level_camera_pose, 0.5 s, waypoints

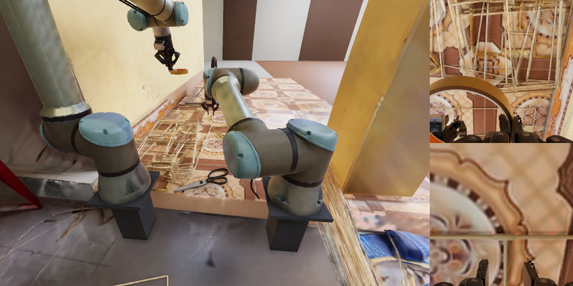R -31 488 1323, 3 96 26, -100 0 8, 35. L -236 133 1031, 3 93 36, -100 0 8, 6. Camera 531, 0 50 87, 100 0 0
R492622581503596526400500508035 L441533508503593536400500508006

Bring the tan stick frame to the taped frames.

R492629581503596526400500508035 L441533508503593536400500508000
